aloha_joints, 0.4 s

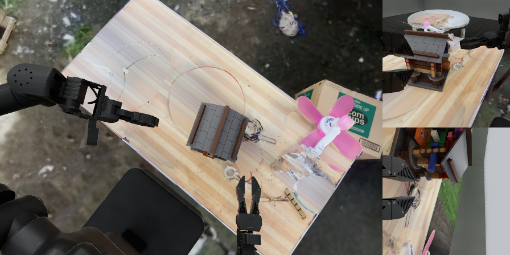R joints 28 -51 9 -116 -34 -11 5, 441 -202 112, 82 54 -19, 56 -83 4, 29. L joints -118 95 -120 -125 -7 -28 -33, 382 182 242, 41 -70 -58, -31 49 -82, 24. Camera 342 -12 985, 14 11 -98, 62 -78 0
[-2.053, 1.656, -2.101, -2.177, -0.119, -0.495, -0.581, 0.22, 0.497, -0.898, 0.164, -2.025, -0.599, -0.197, 0.094, 0.27]

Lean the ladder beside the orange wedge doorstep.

[-2.053, 1.656, -2.101, -2.177, -0.119, -0.495, -0.581, 0.23, 0.476, -0.927, 0.171, -2.001, -0.472, -0.203, 0.072, 0.28]
